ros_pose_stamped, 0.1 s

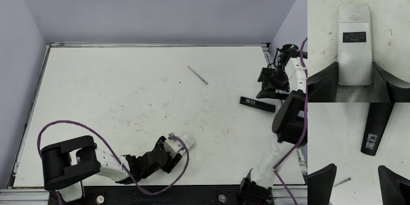R 413 -425 108, 17 -12 -98, -96 22 -19, 67. L 167 -47 23, 58 -66 -48, -77 -64 -3, 54. Camera -153 26 947, 51 0 -86, -1 -100 0
right_pose: {position: {x: 0.4131, y: -0.4249, z: 0.1078}, orientation: {x: -0.617, y: 0.779, z: -0.102, w: 0.029}}
right_gripper: {position: 0.0667}
left_pose: {position: {x: 0.1672, y: -0.0471, z: 0.0231}, orientation: {x: 0.776, y: -0.370, z: 0.469, w: 0.204}}
left_gripper: {position: 0.0536}

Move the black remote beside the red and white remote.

right_pose: {position: {x: 0.3912, y: -0.4374, z: 0.0802}, orientation: {x: -0.566, y: 0.821, z: -0.066, w: -0.033}}
right_gripper: {position: 0.0663}
left_pose: {position: {x: 0.1599, y: -0.0295, z: 0.0002}, orientation: {x: 0.792, y: -0.393, z: 0.433, w: 0.175}}
left_gripper: {position: 0.0204}
